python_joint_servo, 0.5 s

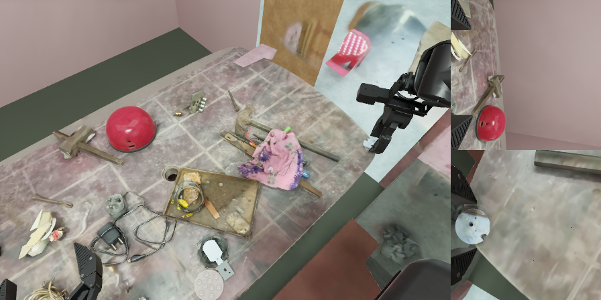R joints -24 -103 53 -96 -52 44 41, 284 -631 17, 0 0 -100, 50 -87 0, 62. L joints 6 8 14 -156 13 70 -11, 481 235 235, 95 -15 -27, -15 -99 1, 108. Camera 181 73 752, 43 -36 -83, -64 -77 0
right.servo_j([-0.425, -1.791, 0.921, -1.677, -0.912, 0.771, 0.716])
right.gripper.move(0.062)
left.servo_j([0.112, 0.132, 0.245, -2.723, 0.225, 1.214, -0.185])
left.gripper.move(0.108)

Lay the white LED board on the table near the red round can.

right.servo_j([-0.418, -1.765, 0.932, -1.660, -0.907, 0.760, 0.698])
right.gripper.move(0.063)
